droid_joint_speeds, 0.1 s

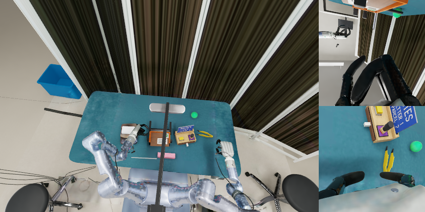R joints -24 -77 60 -98 -121 32 10, 348 -406 182, 38 45 -81, 91 1 42, 28, tips -10 94 118, -24 119 144, -25 78 85, -39 80 71, -56 81 63. L joints -64 -69 1 -120 25 71 -24, 421 108 193, 26 -96 -4, 95 26 -16, 28, tips 31 93 120, 54 120 140, 40 78 77, 54 79 64, 69 81 54. Camera -84 1 1346, 54 3 -84, 8 -100 2

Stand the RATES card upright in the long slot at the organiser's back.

[0.00, 0.00, 0.00, 0.00, 0.00, 0.00, 0.00, 0.66, 0.000, 0.000, 0.000, 0.000, 0.000, 0.000, 0.000, 0.000, 0.000, 0.000, 0.000, 0.000, 0.000, 0.000, 0.000, 0.78, 0.35, 0.42, 0.03, 1.11, 0.22, -0.24, 0.66, 0.000, 0.000, 0.000, 0.000, 0.000, 0.000, 0.000, 0.000, 0.000, 0.000, 0.000, 0.000, 0.000, 0.000, 0.000]
